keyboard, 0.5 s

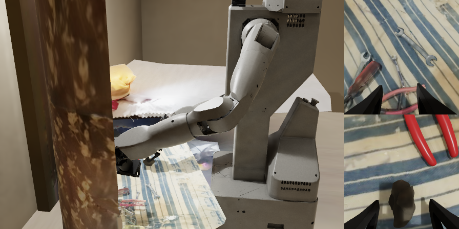R -120 877 1755, -45 89 0, -1 0 100, 61. L -165 789 1417, 24 79 56, 92 0 -40, 41. Camera 923, 0 34 94, 100 0 0

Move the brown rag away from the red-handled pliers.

R> a3 f12 s1
